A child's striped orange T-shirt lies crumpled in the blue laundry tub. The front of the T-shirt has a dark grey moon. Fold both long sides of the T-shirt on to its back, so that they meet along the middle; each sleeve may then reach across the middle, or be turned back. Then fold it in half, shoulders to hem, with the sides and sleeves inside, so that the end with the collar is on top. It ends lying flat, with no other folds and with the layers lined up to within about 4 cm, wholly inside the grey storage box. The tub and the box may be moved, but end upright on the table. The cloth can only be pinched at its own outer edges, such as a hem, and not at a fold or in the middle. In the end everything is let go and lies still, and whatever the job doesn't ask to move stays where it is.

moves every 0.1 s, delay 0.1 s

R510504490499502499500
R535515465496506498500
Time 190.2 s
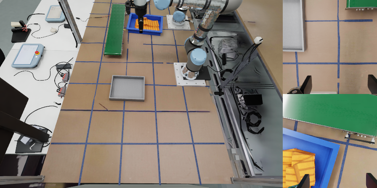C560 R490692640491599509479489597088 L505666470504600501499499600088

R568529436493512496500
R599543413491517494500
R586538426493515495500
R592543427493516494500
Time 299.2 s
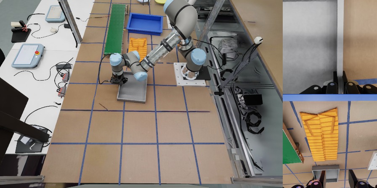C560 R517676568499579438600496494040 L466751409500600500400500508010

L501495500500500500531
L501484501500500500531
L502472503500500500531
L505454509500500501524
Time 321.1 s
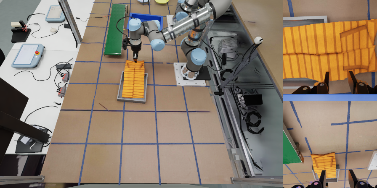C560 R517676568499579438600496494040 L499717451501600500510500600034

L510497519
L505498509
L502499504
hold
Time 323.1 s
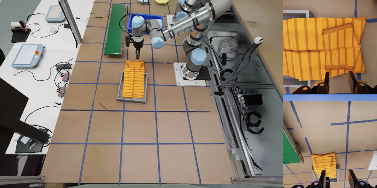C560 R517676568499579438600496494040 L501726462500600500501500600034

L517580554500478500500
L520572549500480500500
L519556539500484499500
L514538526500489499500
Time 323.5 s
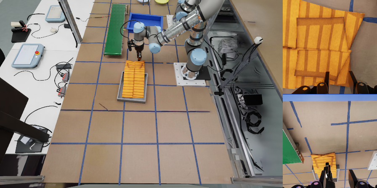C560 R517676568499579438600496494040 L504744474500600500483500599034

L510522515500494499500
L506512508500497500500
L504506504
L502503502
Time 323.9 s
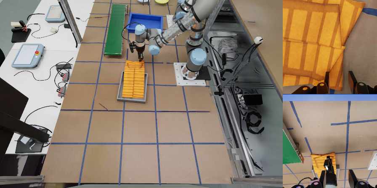C560 R517676568499579438600496494040 L506749478500600500478500598034

L502502501
hold
hold
hold
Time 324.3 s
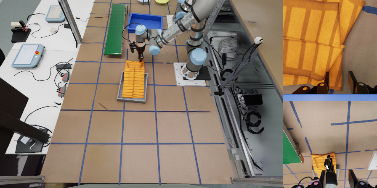C560 R517676568499579438600496494040 L506750478500600500478500598034

hold
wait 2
L499500500500500500489
L499501501500500500489
L499502501500500500489
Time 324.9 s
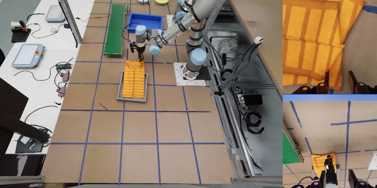C560 R517676568499579438600496494040 L507750478500600500478500598034

L499503501
L499503501
L499504501
L500503501
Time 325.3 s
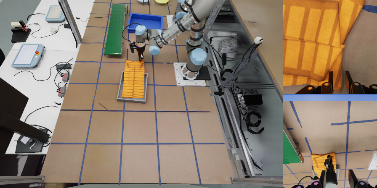C560 R517676568499579438600496494040 L507751478500600500478500598023

L500504501
L500504501
L501504501
L500504501
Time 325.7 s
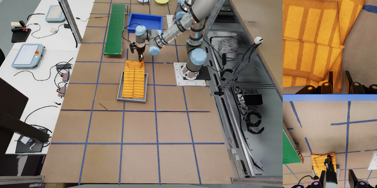C560 R517676568499579438600496494040 L506752479500600500478500598023

L500505501501499499500
L500505501
L500504501
L500504501
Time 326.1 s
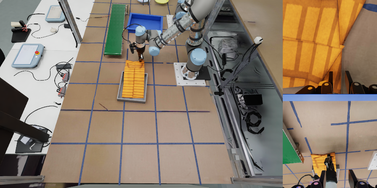C560 R517676568499579438600496494040 L507753479501600500478500597023

L500504500
L499504500
L499504500
L500504500
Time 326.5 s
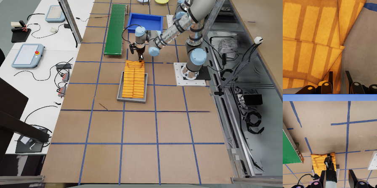C560 R517676568499579438600496494040 L507754479501600500477500597023

L500504500
L500504500
L500504500
L500505500
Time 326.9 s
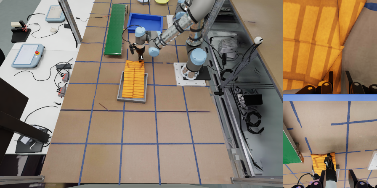C560 R517676568499579438600496494040 L507754479501600501477500597023

L500505500
L500505500
L500505500
L500500500
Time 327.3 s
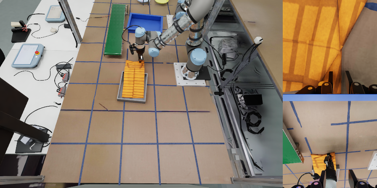C560 R517676568499579438600496494040 L506755479501600501477500597023

L500500500
L501499500
L501498500
L500497500
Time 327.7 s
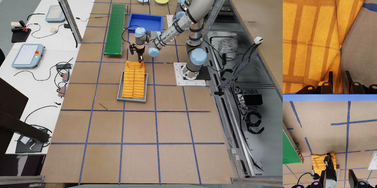C560 R517676568499579438600496494040 L506755479501600501477500597023

L500496500
L499496500
L499497500500500501478
L499498500500500501478
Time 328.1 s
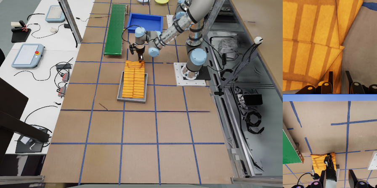C560 R517676568499579438600496494040 L506755479501600501477500597023

L499498500500500501478
hold
L500499500500500500488
L500500500500500500489
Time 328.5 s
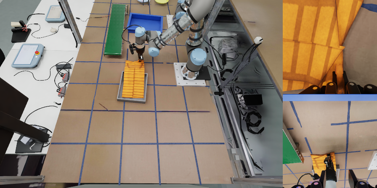C560 R517676568499579438600496494040 L506754479501600501477500597012

L500500500500500500489
L500500500500500500489
hold
hold
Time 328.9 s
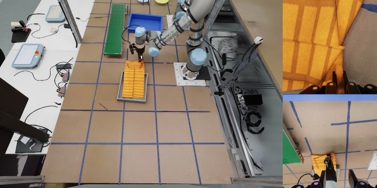C560 R517676568499579438600496494040 L506754479500600501477500597012

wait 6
L499479488502500500490
L498458476504500499490
L496439465506500499490
L495426457508500499490
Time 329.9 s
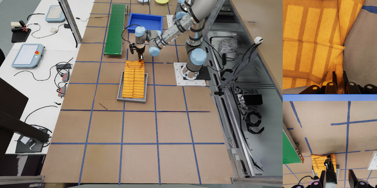C560 R517676568499579438600496494040 L506750477501600502477498597012

L496421451509500499490
L497438461508500500490
L498438459508501500490
L499439454510501500490
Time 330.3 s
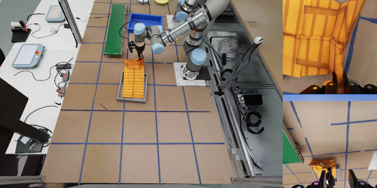C560 R517676568499579438600496494040 L505731465502600509477491597012

L499435447511502499490
L499437437514502499490
L499452449511501499490
L500456444513501500490
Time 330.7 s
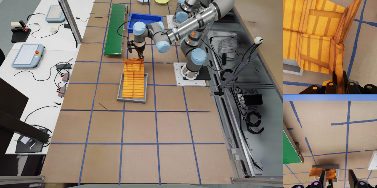C560 R517676568499579438600496494040 L505719454503598517478483596012

L500469454511501500490
L500477460510501500490
L499485466508501500490
L499489471507501500490
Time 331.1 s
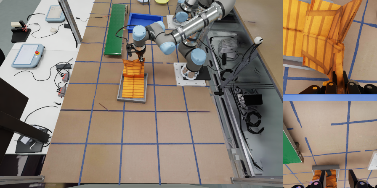C560 R517676568499579438600496494040 L505710441503596528479474594012

L499493473506501500490
L499494475506501500490
L499495475506501500490
L499495477506501499490
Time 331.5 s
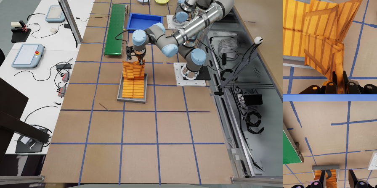C560 R517676568499579438600496494040 L505708435503595532480469593012

L499497477506500499490
L499499477506500499490
L499501476506500500490
L499502476506500500490
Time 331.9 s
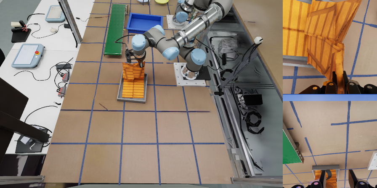C560 R517676568499579438600496494040 L505707430504593537480464591012

L499502476506501500490
L499502475506501500490
L499502475507501500490
L499502476506501499490
